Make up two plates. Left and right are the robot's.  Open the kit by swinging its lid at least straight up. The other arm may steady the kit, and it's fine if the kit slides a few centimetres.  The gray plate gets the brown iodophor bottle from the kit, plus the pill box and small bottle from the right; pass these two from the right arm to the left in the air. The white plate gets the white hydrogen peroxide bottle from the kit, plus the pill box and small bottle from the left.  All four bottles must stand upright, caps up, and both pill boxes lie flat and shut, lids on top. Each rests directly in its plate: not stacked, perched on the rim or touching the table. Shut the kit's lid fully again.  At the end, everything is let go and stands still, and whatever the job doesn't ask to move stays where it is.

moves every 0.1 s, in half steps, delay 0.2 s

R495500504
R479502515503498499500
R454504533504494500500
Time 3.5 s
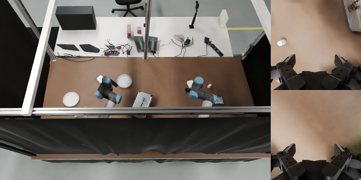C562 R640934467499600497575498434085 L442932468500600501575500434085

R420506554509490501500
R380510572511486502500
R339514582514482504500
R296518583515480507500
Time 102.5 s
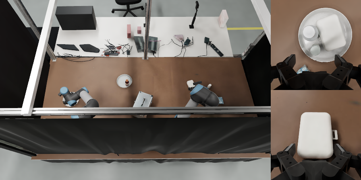C562 R670999528483581556596500528085 L326980474488599508555500584085

R499504506
R500502504
R500500504
R500498504
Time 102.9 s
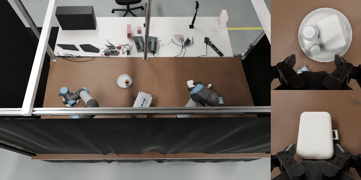C562 R670999529483581556596500528085 L326980474488599508555500584085

R500498504
R501498503
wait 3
R501500503500502500474
R501500503500502500474
R501500503500502500474
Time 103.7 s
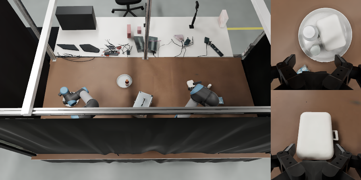C562 R670999529483581556596500528085 L326980474488599508555500584085

R500500500
R500500500500500500488
R500500500500500500488
R500500500500500500488
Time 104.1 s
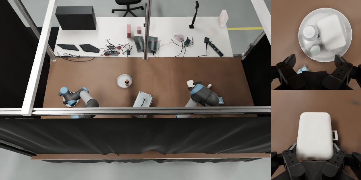C562 R670999529484581556596500527071 L326980474488599508555500584085

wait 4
R500484500
R500470500
R500456500
R500444500
R500454500
R500466500
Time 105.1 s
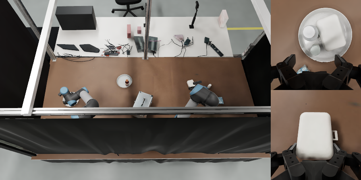C562 R670999529484581556596500527071 L326980474488599508555500584085

R500478500
R500486500
R500490500
R500494500
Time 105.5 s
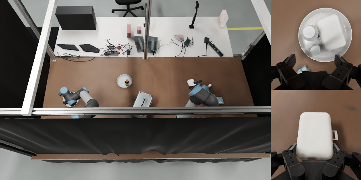C562 R670997529484581556596500527071 L326980474488599508555500584085

hold
hold
hold
hold
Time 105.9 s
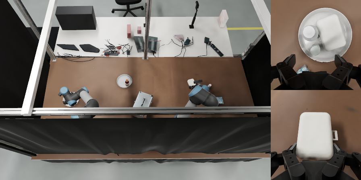C562 R670996529484581556596500527071 L326980474488599508555500584085

hold
R486500508500494500490
R443492524500480500490
R377480547498458499490
R296464567497434498490
R211444576497410498490
R252450559498424499490
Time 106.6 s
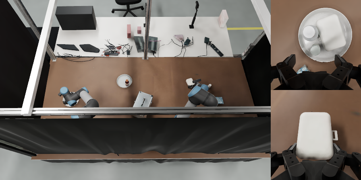C562 R661995533478581554593500537071 L326980474488599508555500584085

R197434546498410499490
R271448525498432499490
R210430505500416500490
R277444496500436500490
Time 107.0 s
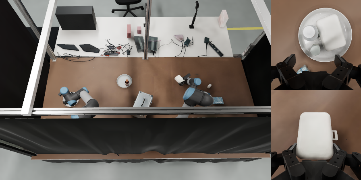C562 R628988540462582542574500567071 L326980474488599508555500584085

R214426472500418500490
R280440472500438500490
R226422441499422502490
R292438449501442503490
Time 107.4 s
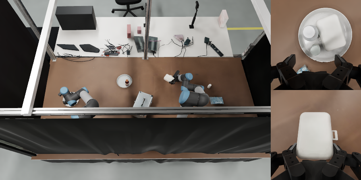C562 R598981540451582529550500587071 L326980474488599508555500584085

R254424419501430503490
R316440433501448503490
R294432411501440503490
R301430403501442503490
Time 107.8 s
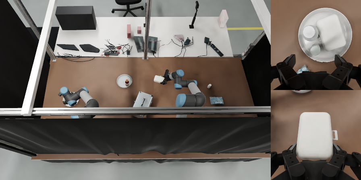C562 R570973533444582514525500597071 L326980474488599508555500584085

R329438411501450503490
R378454432501464503490
R424470456500478500490
R461484476500488500490
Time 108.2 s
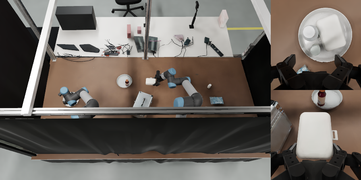C562 R548965522441581502503500600071 L326980474488599508555500584085

R481490488500494500490
R491494495
R495496497
R497498498
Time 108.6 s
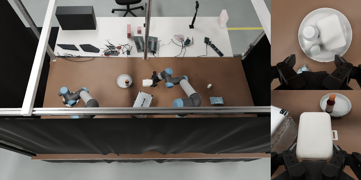C562 R544964520441581499498500600071 L326980474488599508555500584085

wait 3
L507498511501506498500
L530496542503518499500
L570490592507538497500
L621484650510564495500
L680474703516590493500
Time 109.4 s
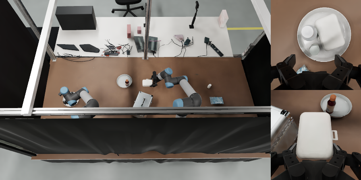C562 R543964519441581499498500600071 L328980476489599509558499581085

L657476672513576494500
L710470697516594493500
L662476645512572496500
L727468673518594494500
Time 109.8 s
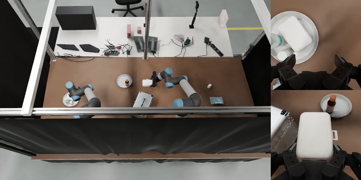C562 R543963519441581499498500600071 L347978497496599516581494558085

L681474630514572497500
L756464656520598494500
L703470616517576496500
L786460631521602492500
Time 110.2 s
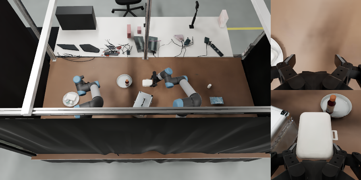C562 R543963519441581499498500600071 L370975515505597522596489527085

L725466596518580494500
L808454603524604491500
L741462574519582493500
L820450568525606490500
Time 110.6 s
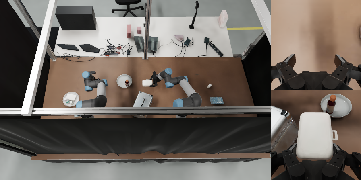C562 R543963519441581499498500600071 L400972529516595525598486489085

L749458546521582492500
L821448529525604490500
L749458515521580492500
L809448493526598488500
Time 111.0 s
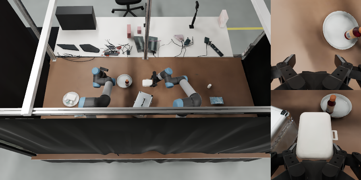C562 R543963519441581499498500600071 L434968537530592524586485451085

L737458489521576489500
L788448464526592485500
L719458468519570488500
L758450443523582486500
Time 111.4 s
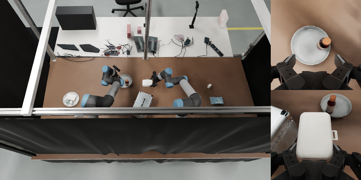C562 R543963519441581499498500600071 L467963536542589519562487423085

L694460453518562490500
L719454431520572487500
L720452417521574485500
L712452412521572485500
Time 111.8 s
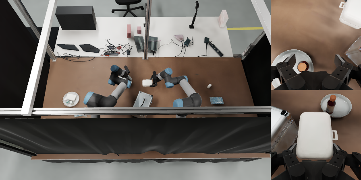C562 R543963519441581499498500600071 L494959531551586511535492407085

L674458424518558485500
L618468446514540490500
L572478467509524494500
L538484484505512496500
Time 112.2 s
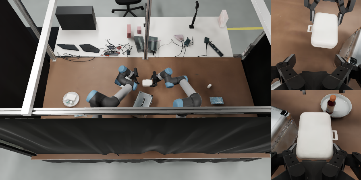C562 R543963519441581499498500600071 L517954521557582503508498400085

L519488493504506498500
L511490497
L507490500
L504490500
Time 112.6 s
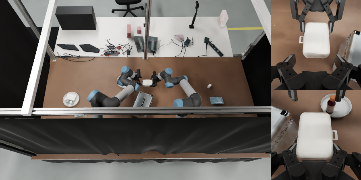C562 R543963519441581499498500600071 L521954519558581501503499400085

L504490500
L504490500
L504490500
L503492499
L502494501
hold
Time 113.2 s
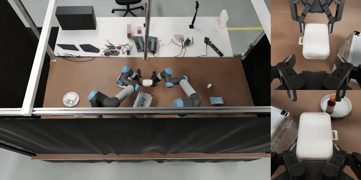C562 R543963519441581499498500600071 L522953519559581501503499400085

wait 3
L506508499
L510516495
L515524495
L518532494
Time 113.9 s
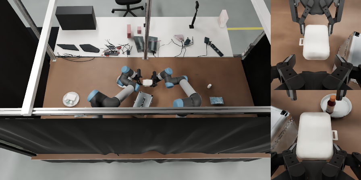C562 R543963519441581499498500600071 L522952519559581502503500400085

L518536497
L518536497
L515534498
L513530498
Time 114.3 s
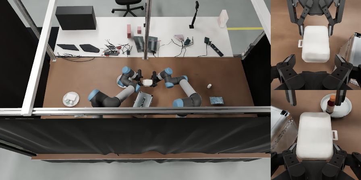C562 R543963519441581499498500600071 L525955519559581502503501400085

L511530497
L511528497
L509528496
L508526498
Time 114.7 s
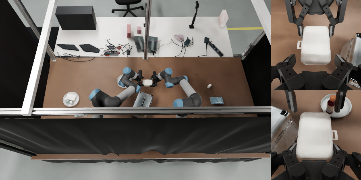C562 R543963519441581499498500600071 L526957519559580502502501400085

L508526498
L507524497
L507524497
L507522497
